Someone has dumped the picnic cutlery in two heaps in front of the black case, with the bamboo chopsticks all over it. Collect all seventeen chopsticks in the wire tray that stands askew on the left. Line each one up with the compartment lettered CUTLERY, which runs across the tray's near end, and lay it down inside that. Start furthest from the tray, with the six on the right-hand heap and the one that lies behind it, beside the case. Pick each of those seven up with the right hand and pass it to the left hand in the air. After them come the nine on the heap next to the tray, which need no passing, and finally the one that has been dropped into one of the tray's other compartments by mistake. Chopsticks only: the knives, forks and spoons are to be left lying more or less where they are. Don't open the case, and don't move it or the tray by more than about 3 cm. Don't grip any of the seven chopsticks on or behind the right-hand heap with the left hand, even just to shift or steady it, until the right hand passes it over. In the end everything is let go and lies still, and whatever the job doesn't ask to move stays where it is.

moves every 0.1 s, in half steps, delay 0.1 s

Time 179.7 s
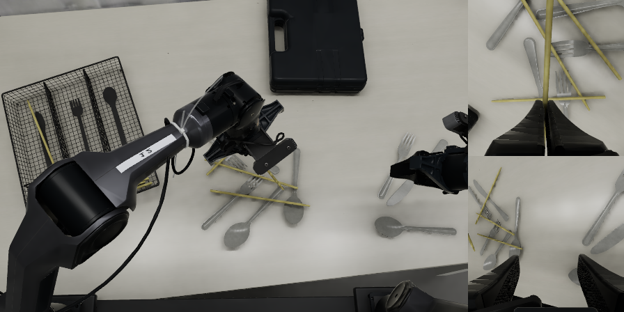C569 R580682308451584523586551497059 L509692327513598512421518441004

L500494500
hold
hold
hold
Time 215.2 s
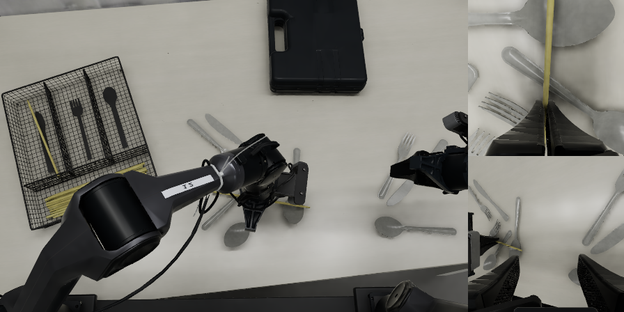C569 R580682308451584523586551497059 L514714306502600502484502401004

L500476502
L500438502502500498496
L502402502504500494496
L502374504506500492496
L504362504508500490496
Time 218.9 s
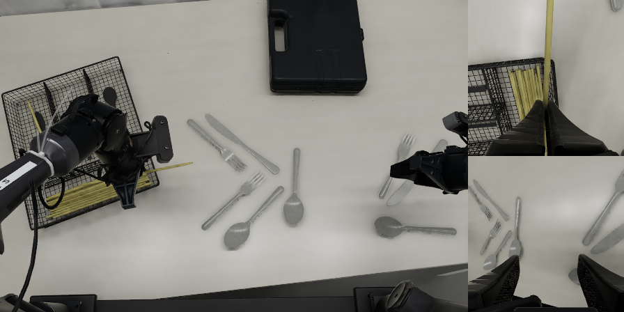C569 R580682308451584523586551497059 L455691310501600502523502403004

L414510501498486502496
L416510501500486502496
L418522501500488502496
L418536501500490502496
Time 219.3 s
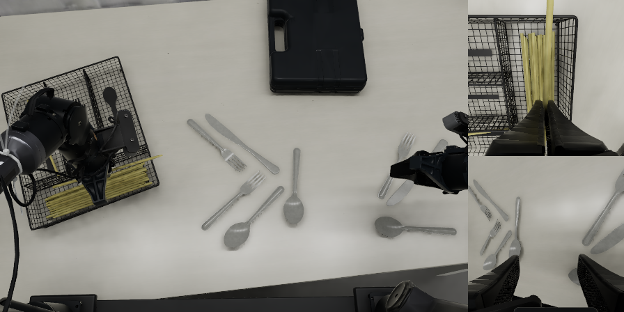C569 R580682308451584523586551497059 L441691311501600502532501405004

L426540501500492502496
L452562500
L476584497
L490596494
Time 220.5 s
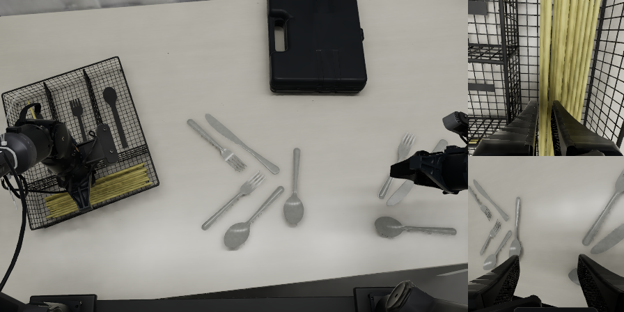C569 R580682308451584523586551497059 L429709312500600504537503407014

L500516488
L500512490
L500476494
L500442498
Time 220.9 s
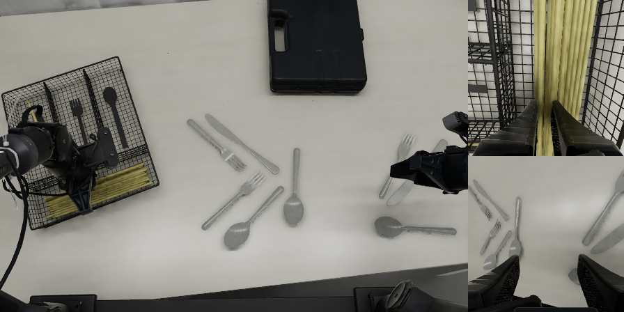C569 R581682308451584523586551497059 L429711311500600502536502407014

L496418504500490500500
L492406512500482500500
L485420519500468500500
L481434521502458500500
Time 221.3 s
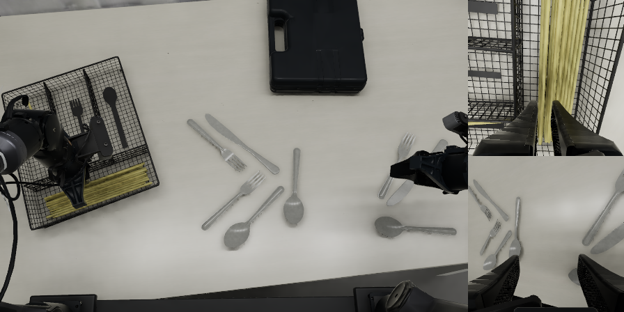C569 R581682308451584523586551497059 L429700312500600502540502409014

L475452525502452500512
L471460529502450500512
L469470533502450500506
L467480535502450500500
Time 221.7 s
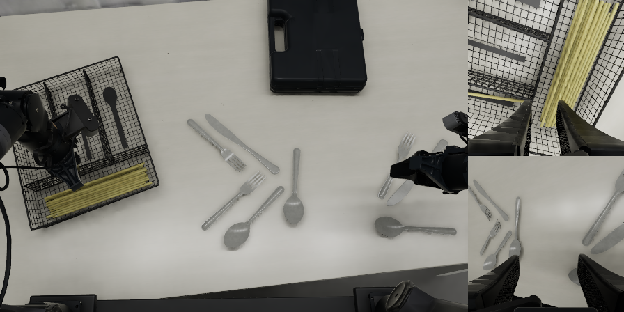C569 R581682308451584523586551497059 L425693316499600503562503421025

L465490535500450500500
L465494535500450498500
L465494535500450498500
L465494535500450498500
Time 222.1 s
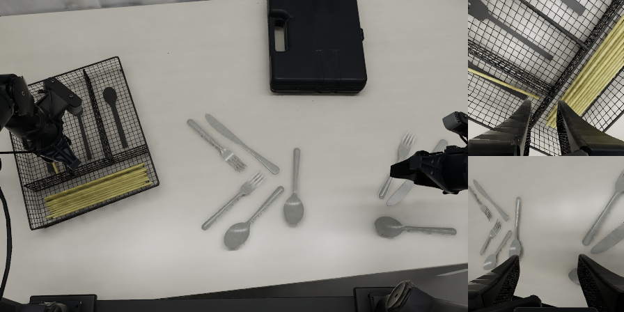C569 R581682308451584523586551497059 L419692322499600504580503440026

L467494537500448498500
L467494537500448498500
L467494537500448498500
L467494537500450498500
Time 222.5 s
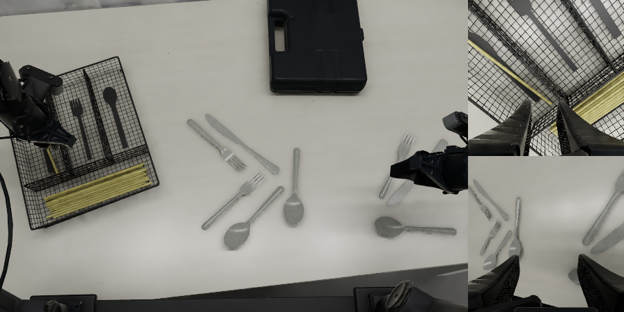C569 R581682308451584523586551497059 L414693328498600504593503464026

L467492537502450498500
L469492537502450498500
L469492535502448498500
L467494535500448498500
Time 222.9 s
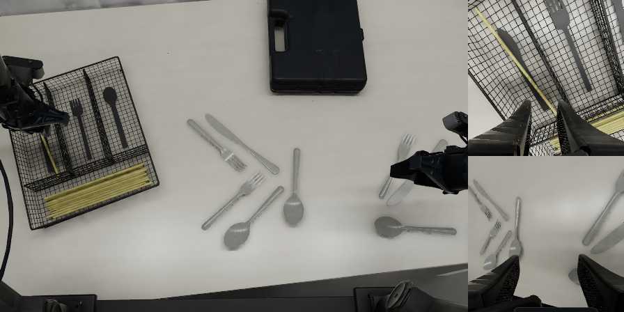C569 R581682308451584523586551497059 L408693334498600504599503490026

L467494537500448498500
L467494537500450498500
L467492537502450498500
L469492533502452498500
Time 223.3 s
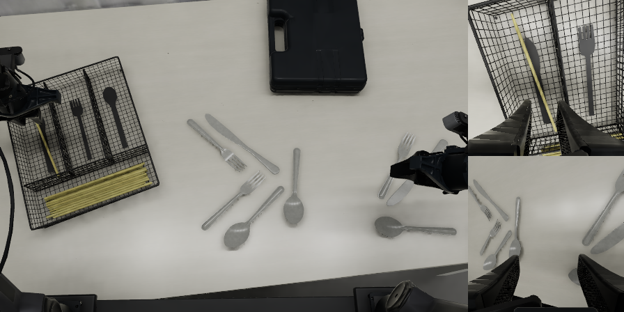C569 R581682308451584523586551497059 L403694340497600504599502517026

L479492523502464498500
L483492521500470498500
L485490519500472498500
L485490519500474498500
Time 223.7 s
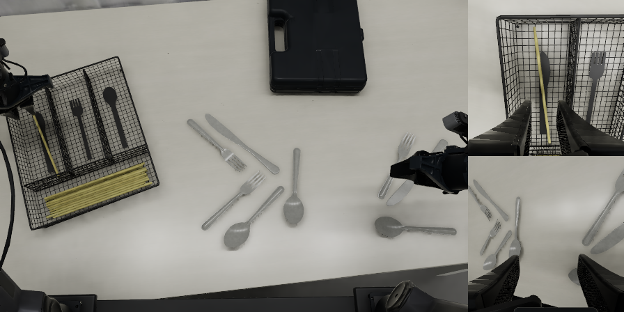C569 R581682308451584523586551497059 L399694345497600504593501536026

L487490517502476498500
L490492512502482498500
L494496508500488498500
L500502504498492498500
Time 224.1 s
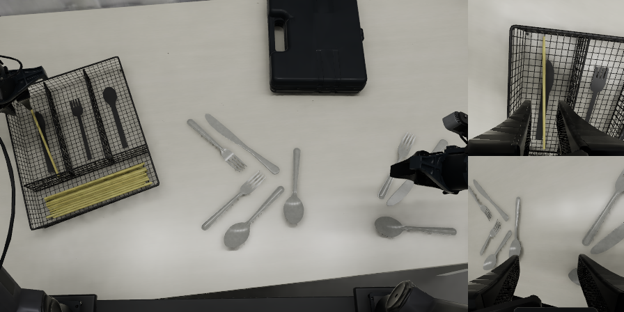C569 R581682308451584523586551497059 L396694347497600503589501545026

L502506504496496498500
L502502504
L502496504
L502492504
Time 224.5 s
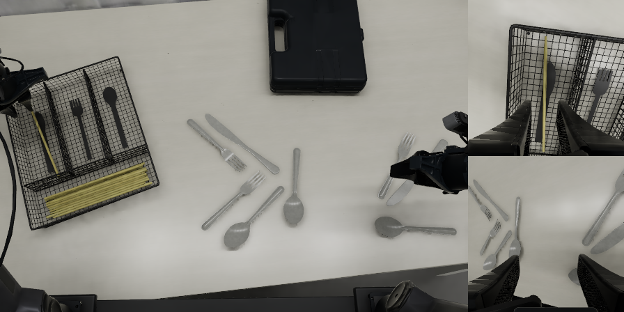C569 R581682308451584523586551497059 L396696347498600501589501546026

L502490504
L502490504
L502490504
L502492502
L502494502
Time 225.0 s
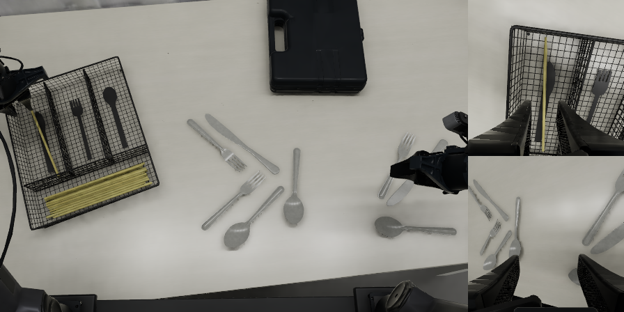C569 R581682308451584523586551497059 L396696347498600501588501547026

L502496502
hold
hold
hold
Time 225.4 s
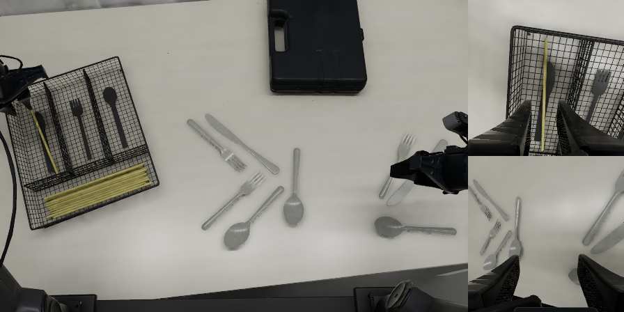C569 R581682308451584523586551497059 L396695347498600501588501547026

L496526508500500500486
L493552518500500500486
L491576522500500500493
L491588522
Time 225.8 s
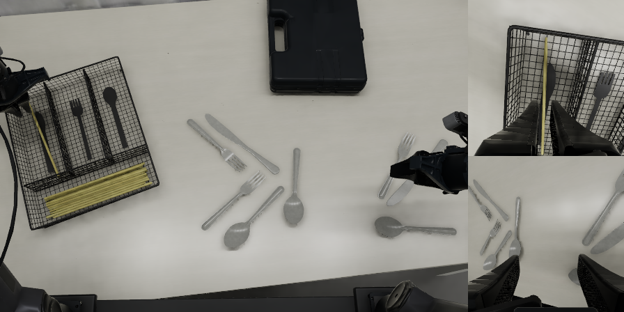C569 R581682308451584523586551497059 L396700348498600499588502547012

L493576518
L494566512
L498550504
L498540500
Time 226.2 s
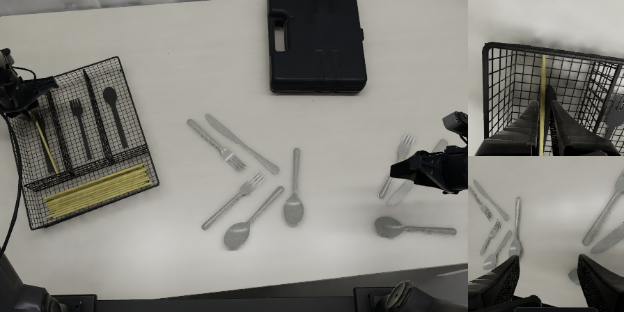C569 R581682308451584523586551497059 L395711350498600500588502547012

L500524498
L500516498
L500512498
L500510498
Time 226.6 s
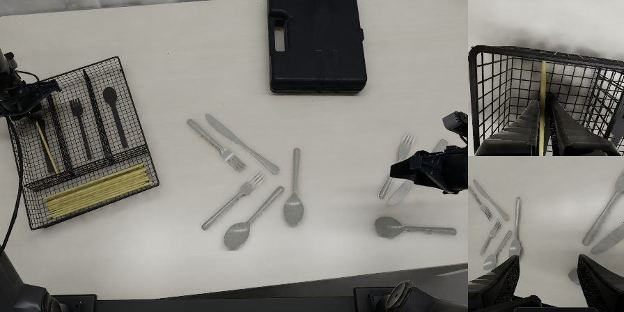C569 R581682308451584523586551497059 L395714350498600500588502547012

L500510498
L500510498
L500510498500500500488
L500510498500500500488
L500510496
L500510496
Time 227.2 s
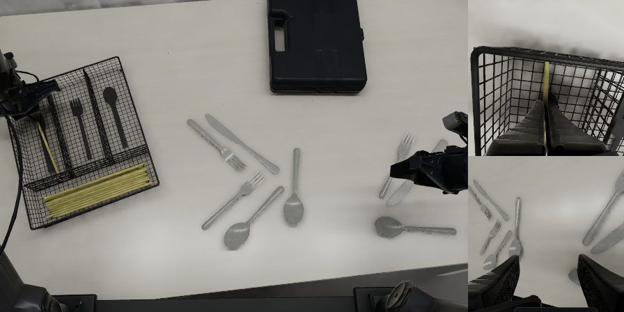C569 R581682308451584523586551497059 L395714351498600501588501547004

L500510496
L500496496
L500484498
L500444498504500500496
L500402498510500502496
L500368498514500503496
L498356498516500505496
L498400494508500504496
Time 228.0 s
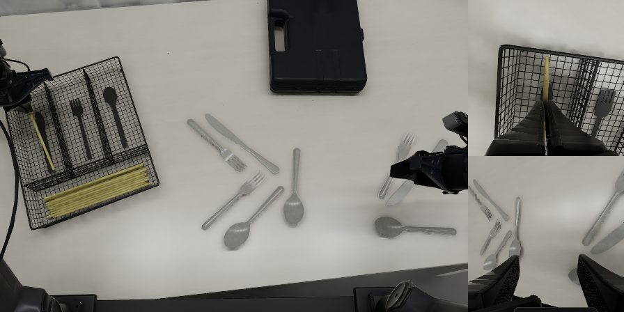C569 R581682308451584523586551497059 L395701351497600507588500548004

L498442496
L498474498
L498484498
L496482500
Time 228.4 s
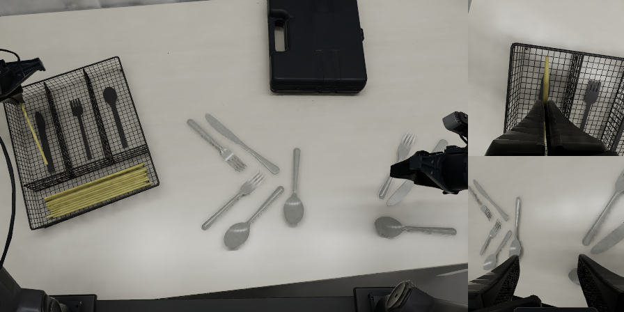C569 R581682308451584523586551497059 L395693351496599509588499548004

L496482500
L496484500
L498488500
L498494500
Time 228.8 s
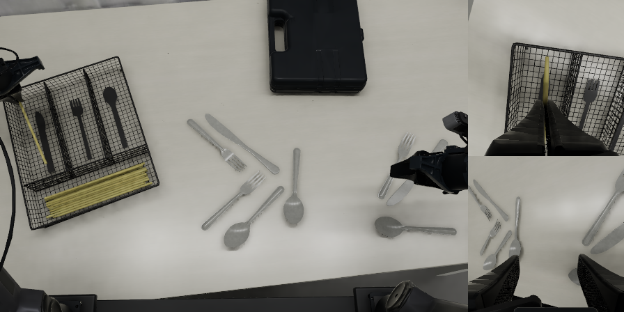C569 R581682308451584523586551497059 L395691351496599509588499548004

hold
hold
hold
L516500487500516502496
L531502477498532502496
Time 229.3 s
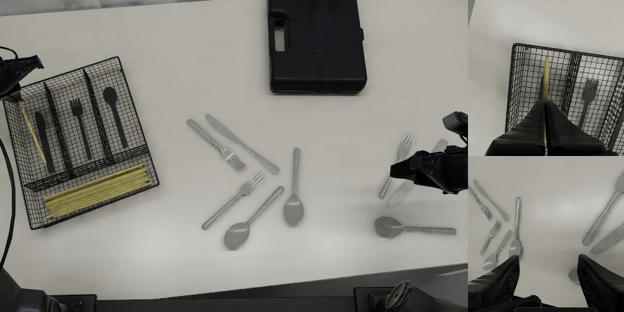C569 R581682308451584523586551497059 L395691351496599510588499548004

L547506466496546504496
L555510466496554504496
L557510468496554504496
L555508468496554504496
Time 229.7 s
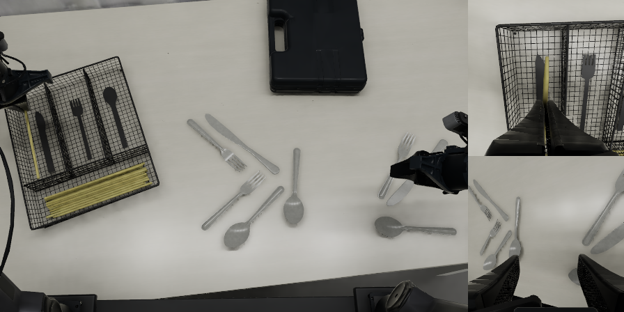C569 R581682308451584523586551497059 L401690345497600508596501528004

L555510468498554504496
L555510466498554504496
L555510466498554504496
L555510466498554504496
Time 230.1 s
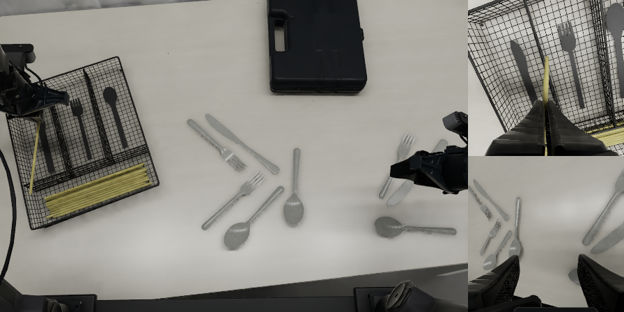C569 R581682308451584523586551497059 L409690339498600507600502501004

L555510466498554504496
L555510466496554504496
L555510466496554502496
L553510464496554502496
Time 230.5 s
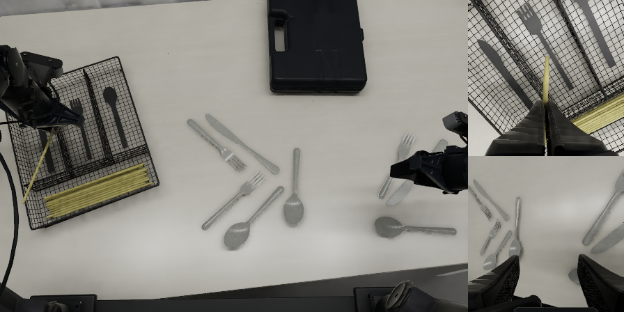C569 R581682308451584523586551497059 L418690333498600506596504473004

L553510464498556502496
L555510464498554502496
L555510464498554502496
L555510464498554502496
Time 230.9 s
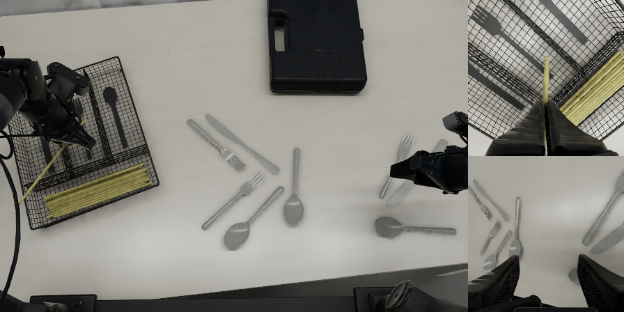C569 R581682308451584523586551497059 L426691327499600505585504447004

L555510462496554502496
L555510462496554500496
L553512462496554500496
L553512460496554500496
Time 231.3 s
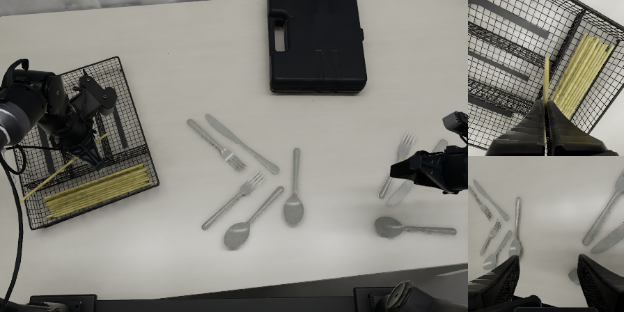C569 R581682308451584523586551497059 L434691322499600504567503426004

L553518462498554500496
L553524464498554500496
L545546468498538500496
L537566473498522498496
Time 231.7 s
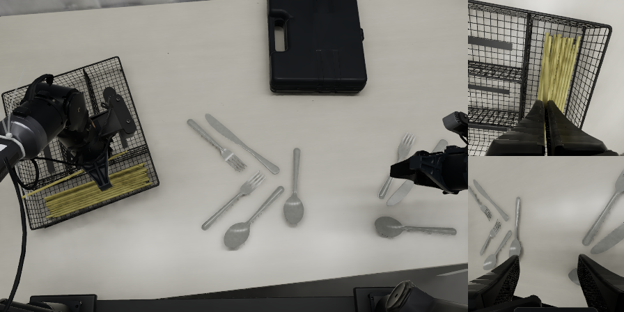C569 R581682308451584523586551497059 L441693316500600502544502410004

L523582483500510498496
L514594489
L510584492
L508568492
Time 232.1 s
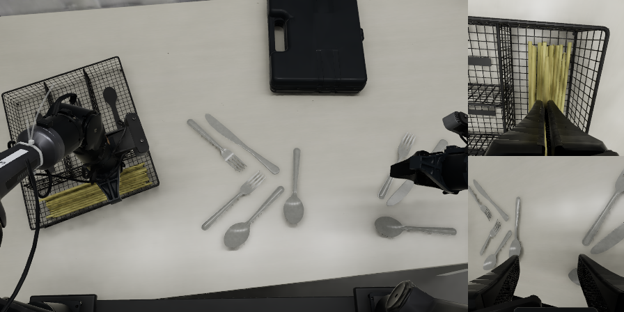C569 R581682308451584523586551497059 L444703314500600503538503407004

L508546492
L508534492
L508524490496502500514
L506520488496502500510
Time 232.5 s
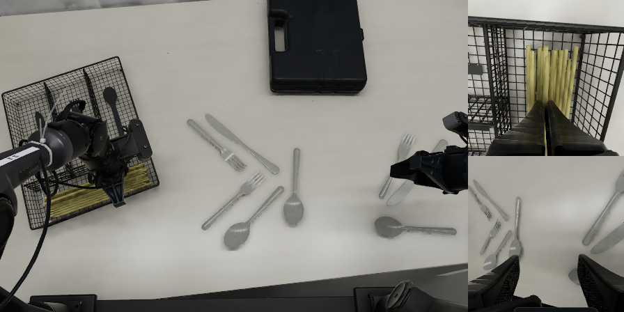C569 R581682308451584523586551497059 L444709315500600504538504407005

L505518486494502500507
L504516488
L504516488
L504516488
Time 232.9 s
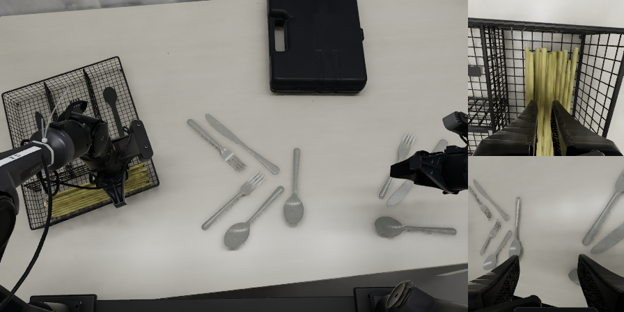C569 R581682308451584523586551497059 L445709315500600504537503407014

L504482490
L502448492
L502414496
L502392500
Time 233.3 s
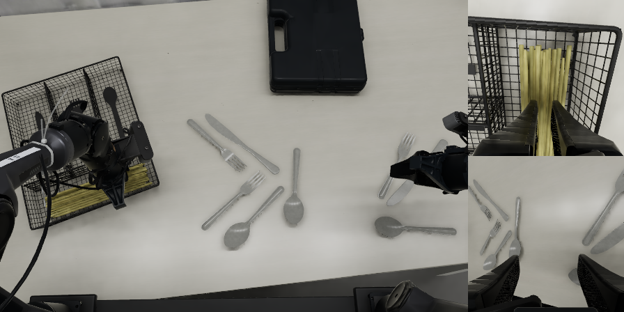C569 R581682308451584523586551497059 L445707313500600502537502407014

L502386502502500500540
L502384500500500500540
L500420498500500500531
L498454496500500500512
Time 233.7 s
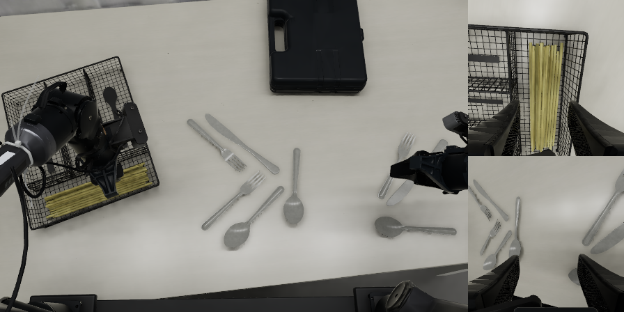C569 R581682308451584523586551497059 L445690314500600503537502407052

L498482496
L500488500
L500488500
L500488500
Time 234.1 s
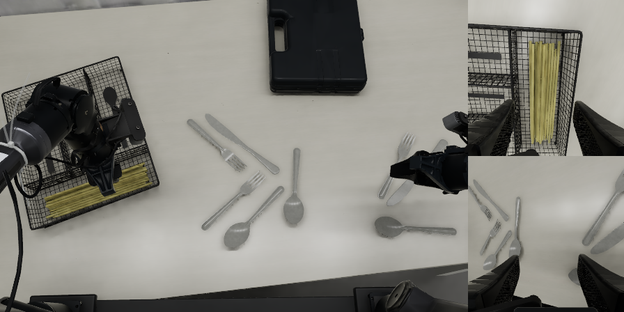C569 R581682308451584523586551497059 L445687313500600502537502407059

L500490502
L500494502
hold
hold
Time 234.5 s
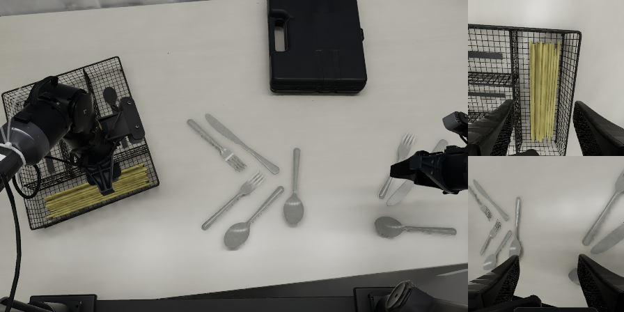C569 R581682308451584523586551497059 L445686313500600502537502407059

hold
hold
hold
hold
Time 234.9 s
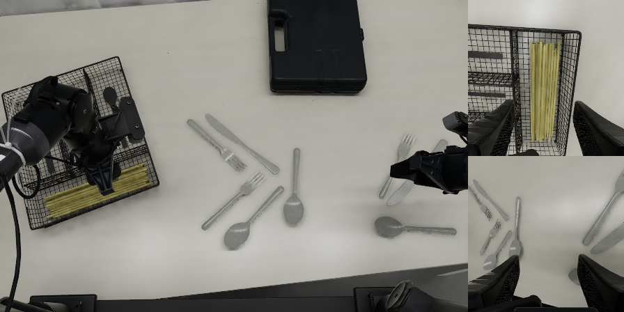C569 R581682308451584523586551497059 L445686313500600502537502407059

hold
hold
hold
hold
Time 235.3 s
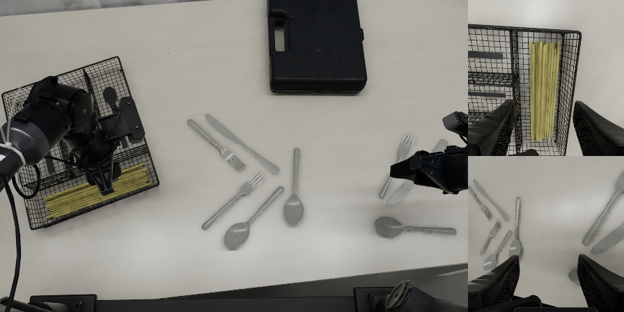C569 R581682308451584523586551497059 L445686313500600502537502407059

hold
hold
hold
hold
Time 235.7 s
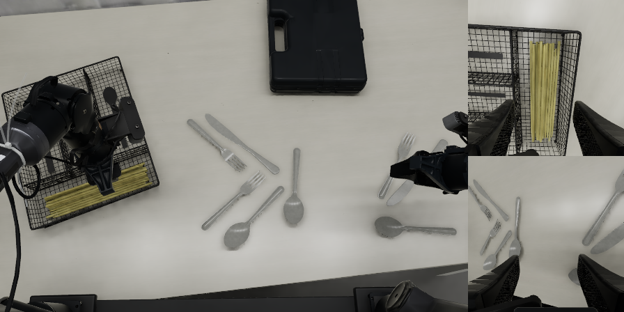C569 R581682308451584523586551497059 L445686313500600502537502407059

done
